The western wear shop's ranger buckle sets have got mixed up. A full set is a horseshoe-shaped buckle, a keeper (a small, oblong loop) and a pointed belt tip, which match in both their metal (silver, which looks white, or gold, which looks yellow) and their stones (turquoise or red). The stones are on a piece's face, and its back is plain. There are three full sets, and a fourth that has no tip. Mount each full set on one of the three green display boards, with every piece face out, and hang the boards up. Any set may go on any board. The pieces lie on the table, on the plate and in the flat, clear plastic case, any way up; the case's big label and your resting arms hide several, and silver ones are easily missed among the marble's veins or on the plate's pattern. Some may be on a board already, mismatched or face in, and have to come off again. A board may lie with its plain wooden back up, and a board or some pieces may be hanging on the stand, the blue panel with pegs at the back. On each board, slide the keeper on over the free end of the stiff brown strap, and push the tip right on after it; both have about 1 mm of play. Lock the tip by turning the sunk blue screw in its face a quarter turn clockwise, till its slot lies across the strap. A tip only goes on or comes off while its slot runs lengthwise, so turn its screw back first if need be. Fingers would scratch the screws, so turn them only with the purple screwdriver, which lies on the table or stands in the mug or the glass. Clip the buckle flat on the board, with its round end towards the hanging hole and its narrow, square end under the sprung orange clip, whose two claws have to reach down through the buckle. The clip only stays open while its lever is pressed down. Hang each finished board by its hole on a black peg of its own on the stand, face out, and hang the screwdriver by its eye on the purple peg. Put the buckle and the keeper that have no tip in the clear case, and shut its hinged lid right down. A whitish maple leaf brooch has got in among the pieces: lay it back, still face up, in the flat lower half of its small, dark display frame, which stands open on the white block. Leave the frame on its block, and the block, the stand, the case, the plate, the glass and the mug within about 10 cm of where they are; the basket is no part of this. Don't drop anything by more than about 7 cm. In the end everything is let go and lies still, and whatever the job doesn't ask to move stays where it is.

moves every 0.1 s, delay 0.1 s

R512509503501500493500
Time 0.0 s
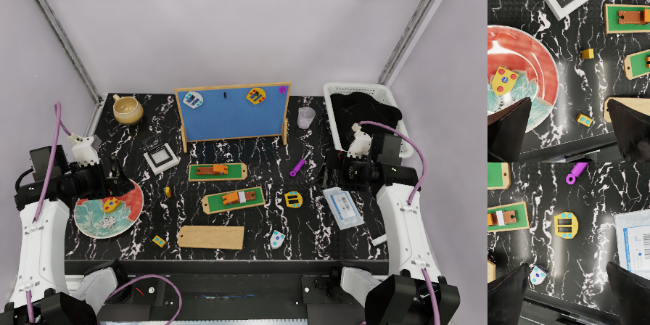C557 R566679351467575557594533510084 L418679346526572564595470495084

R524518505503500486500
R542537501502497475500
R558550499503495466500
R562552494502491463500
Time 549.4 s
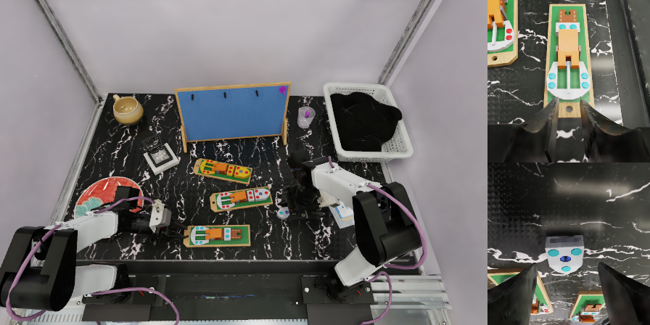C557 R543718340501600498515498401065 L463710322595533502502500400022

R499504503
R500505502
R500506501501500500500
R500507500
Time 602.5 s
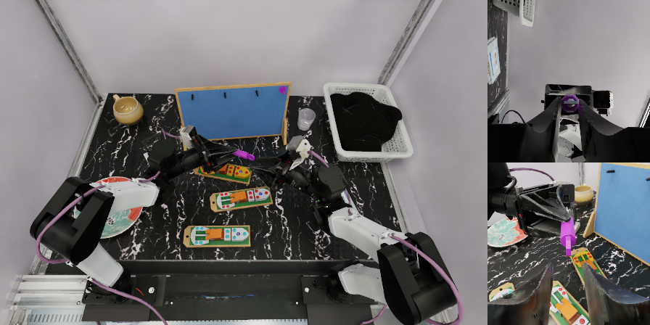C557 R512664358415491553552511585032 L500663366587500549490402518017

R528535529461536497500 L497499530499456500490
R532522524462542499500 L490499525500451501490
R534512518466545501500 L482499522499448501490
R525498509472545512500 L473503514499450502490
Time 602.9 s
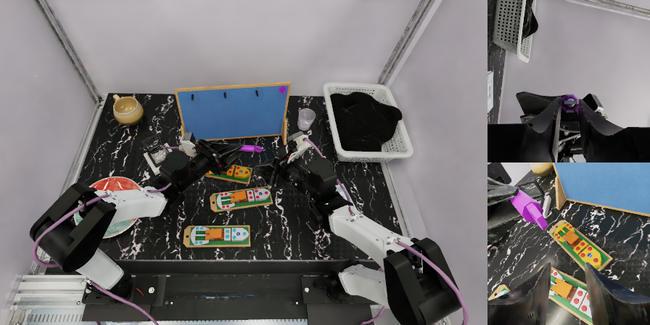C557 R519675365435517574574534558035 L504663369568500574485402514017

R515487504478546522500 L468504507498452503490
R499472498486541537500 L474506500499464503490
R488458496493538548500 L482505496499475503490
R483448493497534558500 L486506500499484503490
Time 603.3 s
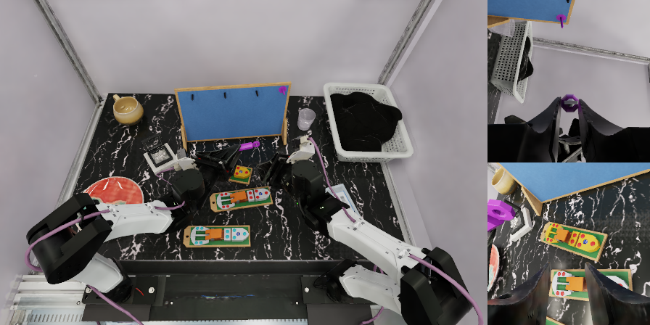C557 R519676363460529587581556518035 L501662368539500592482402508017

R480442490500530564500 L488505503499489503490
R481447492500524562500 L491504504499493502490
R483454495499518559500 L493504503499495502490
R490470508499513542500 L496505502499496502490
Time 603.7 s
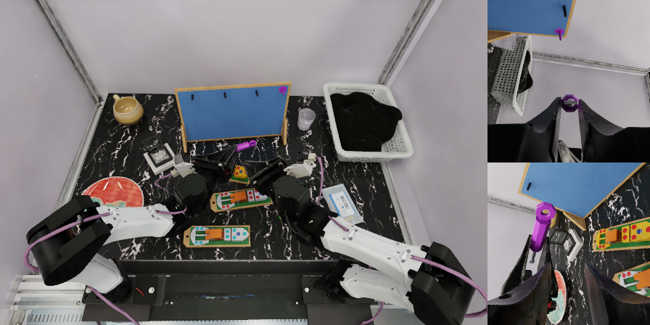C557 R510666358470516594546589500035 L499662368531500595482402506017

R493486518498508526500 L496505502499497503490
R498491517499505514500 L497505501499497502490
R499486511502503510500 L499504500
R499477506504502510500 L500504500
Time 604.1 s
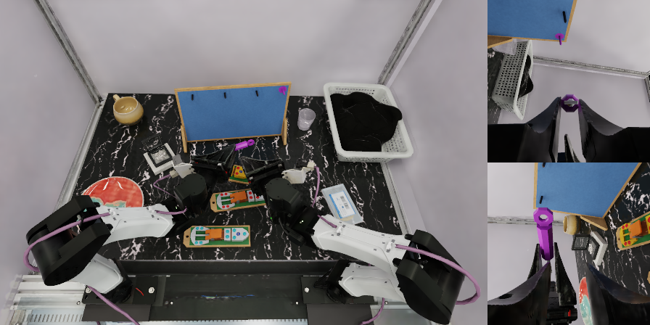C557 R507667360474516595527596491035 L498663368528500596483402505017

R498476504505501509500 L501503500
R498478504504501507500 L501502500
R498479504504501506500
R499481503504501505500
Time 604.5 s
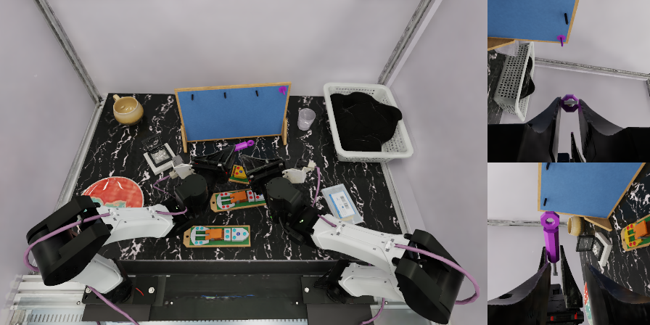C557 R507665361474514596523597492035 L497663368527501596483402506017

R500486503503501504500
R501493501
R502497501
R502499501
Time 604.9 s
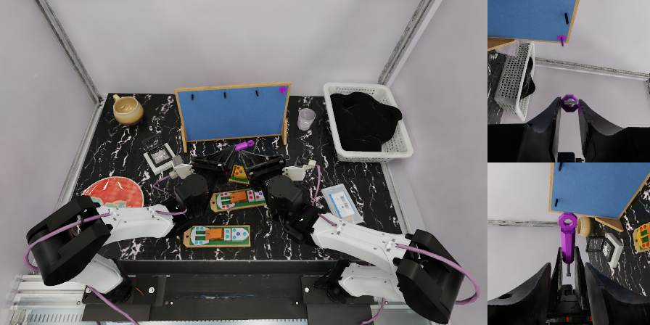C557 R507661362474510596519598495035 L497663368527501596484402506017

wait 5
R496499504500499501500
R492498509501498502500
R490501513
R488508515499498500500
R490509509498497499500
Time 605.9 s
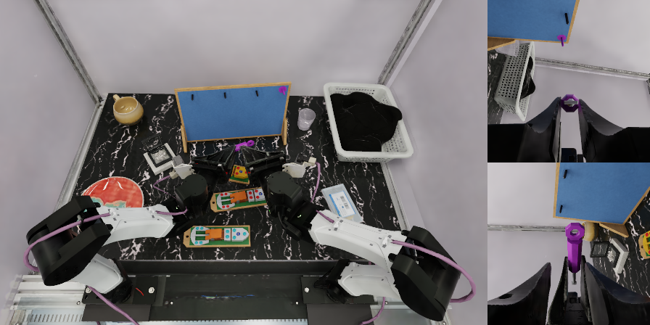C557 R507660365476508597517598496035 L497663368527501596484402506017

R491506504499497500500
R493502500500497500500
R494503499499497500500
R494505499499497500500
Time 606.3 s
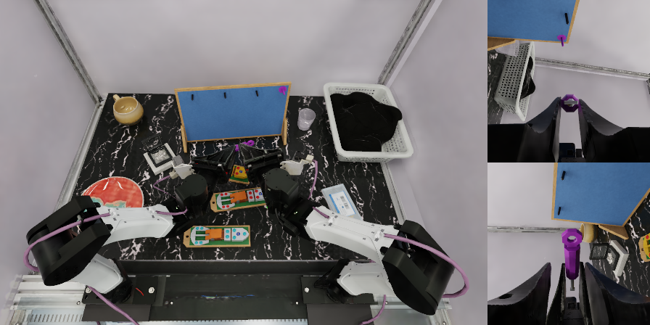C557 R506661367476508597517598496035 L497663368527501596484402506017

R494505499499497499500
R495505499
R496504499
R498502499
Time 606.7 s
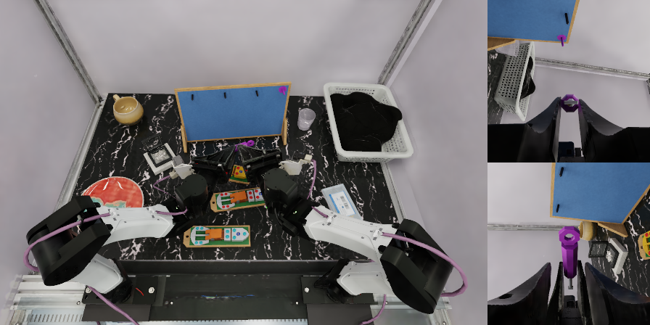C557 R505662367474509596517598495035 L497663368527501596484402506017

R499501500
hold
hold
R500500500
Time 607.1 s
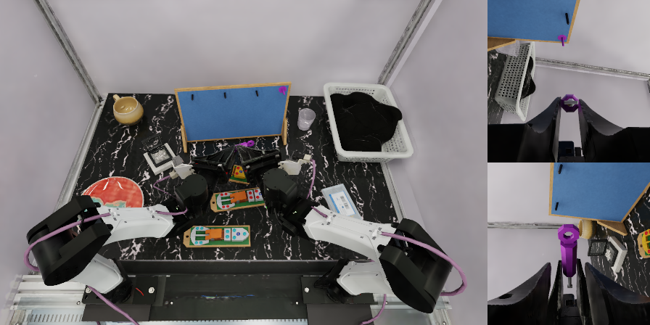C557 R504662367474510596518598495035 L497664368527501596484402506017

R500499501
R499499502
R498500503
R498500505
R499500505
R499499506
R499498506
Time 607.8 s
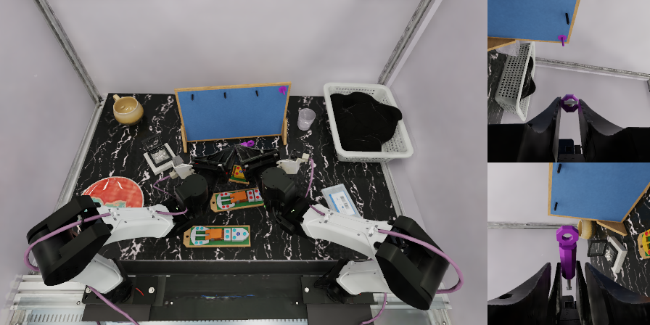C557 R503663368474510596518598495035 L498664368527501596484402506017

R498498507500500501500
R498499508
R498499510
R498500511
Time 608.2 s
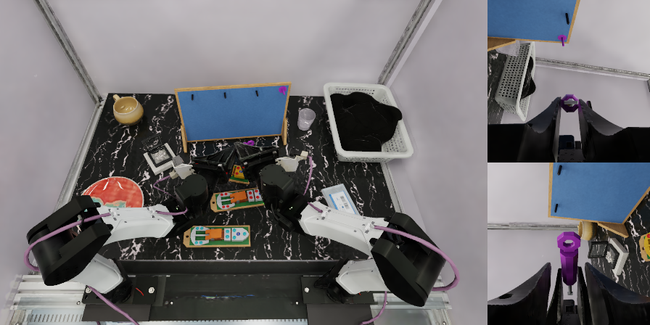C557 R503663370474510596518598495035 L498664368527501596484402506017

R499499509
R499499507
R500498504
R500498503
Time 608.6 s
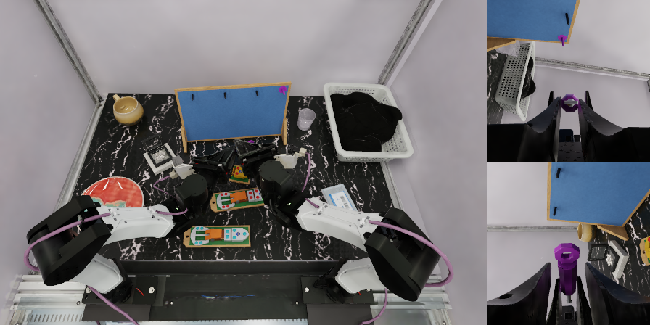C557 R502663373474510596518598494035 L498664368527501596484402506017

R500498501
hold
hold
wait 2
R501499501500500500473
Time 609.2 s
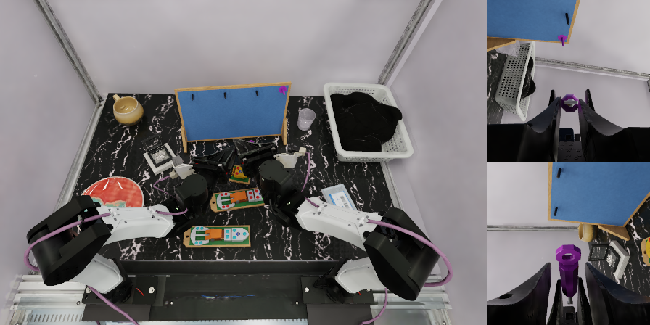C557 R502663373473510596517598495035 L498664368527501596484402506017

R501499501500500500473
R501500501500500500481
R500499501500500500483
R500499500500500500483
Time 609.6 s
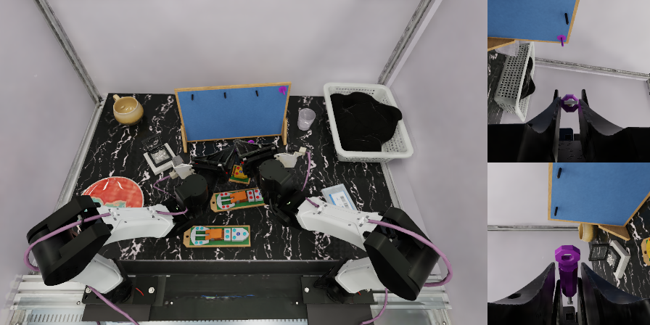C557 R502663373473510596517598495026 L497663368527501596483402506016

R501499500500500500483
R501499500
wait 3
R501500500500501500514
R501500500501501500510
R501500500500501500509
R500500500
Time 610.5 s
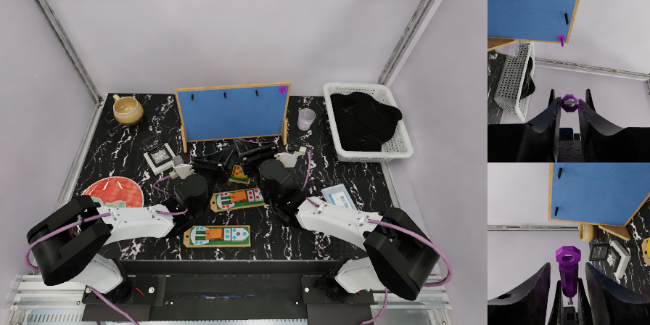C557 R502663373473510596517598495036 L497663368527501596483402506017

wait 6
R502501492
R504502485500501499500
R506500478
R507501472500499499500
R506503478
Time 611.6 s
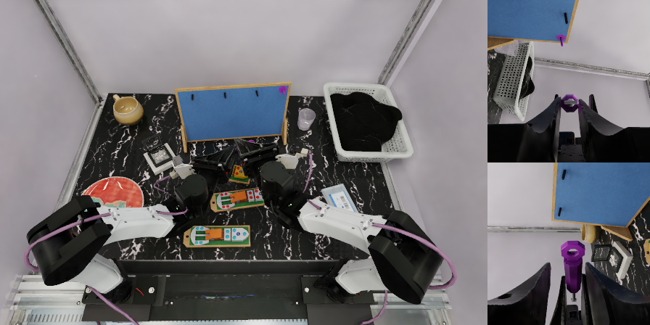C557 R503661371475509596516599496036 L498663368527501596483402506017

R503505485 L499502501
R501507492 L499503501
R501512494498499498500 L499502501
R501512494498499498500 L499502500
